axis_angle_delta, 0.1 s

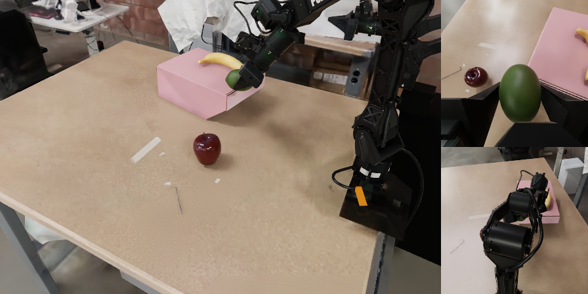R 381 -115 176, 58 16 -80, 24 -97 -2, 58. Camera 27 636 617, 37 -68 -63, -87 -49 2

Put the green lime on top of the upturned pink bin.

position: 2.3 -1.5 0.2; rotation: 0.00 -0.01 -1.00 3.2; gripper: 5.1
